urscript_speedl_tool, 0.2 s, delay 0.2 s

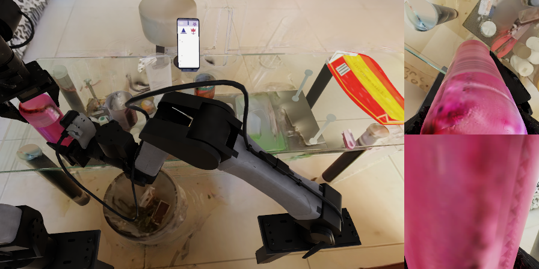R -342 515 342, -94 -1 33, 33 -2 94, 65. L -342 416 341, -1 100 4, 75 -1 66, 67. Camera 572, 3 83 56, 100 -3 0

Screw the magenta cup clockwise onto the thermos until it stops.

speedl(in_tool([0.000, 0.000, 0.000, 0.00, 0.00, 0.00]), a=5) # right
rq_move(192) # right
speedl(in_tool([-0.001, -0.001, 0.007, -0.01, 0.00, 1.03]), a=5) # left
rq_move(184) # left
